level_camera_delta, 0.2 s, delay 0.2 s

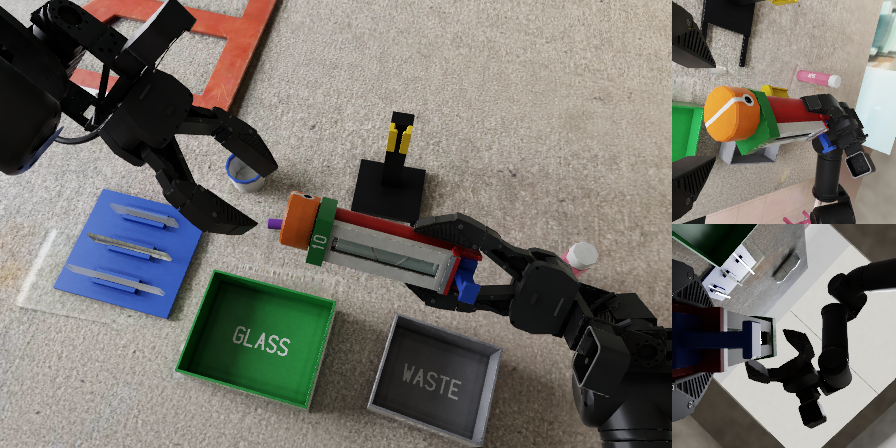R 91 554 216, -94 -2 33, 25 -70 67, 52. L -84 515 262, 71 64 -30, -18 -25 -95, 82. Camera 761, 0 91 41, 100 0 0

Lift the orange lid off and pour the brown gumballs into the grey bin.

R500500500500500500486 L501493497498500496501
